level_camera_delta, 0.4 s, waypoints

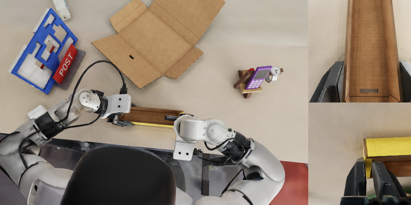R 85 654 139, 1 94 34, -99 -2 11, 9. L -68 674 161, 71 70 -7, -9 0 -100, 50. Camera 684, 0 96 29, 100 0 0

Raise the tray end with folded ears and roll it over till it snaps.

R501502498500500497491 L500500500500500500458
